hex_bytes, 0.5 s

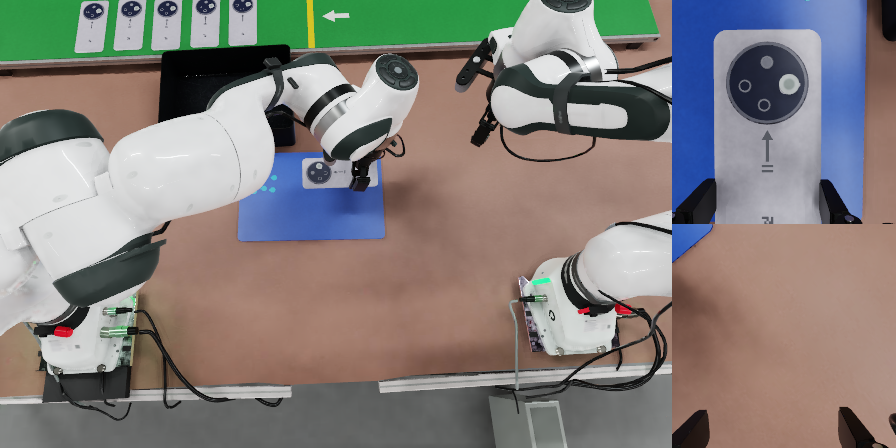R 321 850 490, 0 100 0, 56 0 83, 90. L 41 921 422, -15 99 0, -3 0 100, 74. Camera 1029, 0 95 31, 100 0 0

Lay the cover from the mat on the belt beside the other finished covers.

8008008008008008000007FF7F9803800800800541
